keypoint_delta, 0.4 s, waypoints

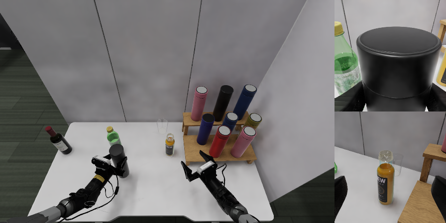R 121 735 362, -52 12 85, 85 0 52, 96. L -228 759 381, 33 30 89, 94 -2 -34, 64. Camera 962, 0 75 66, 100 -1 0

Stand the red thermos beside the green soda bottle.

R574492498594513590637514477 L433509520354488558372486464
